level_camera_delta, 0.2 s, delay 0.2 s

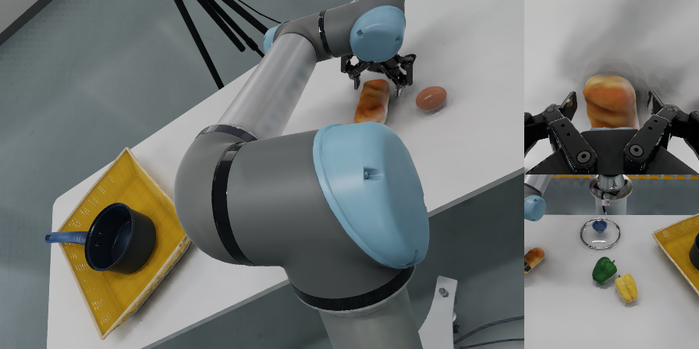R -137 737 574, -31 95 -8, 87 24 -43, 84. Camera 760, -44 77 46, 87 50 0

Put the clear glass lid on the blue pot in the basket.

R495442485504485495501
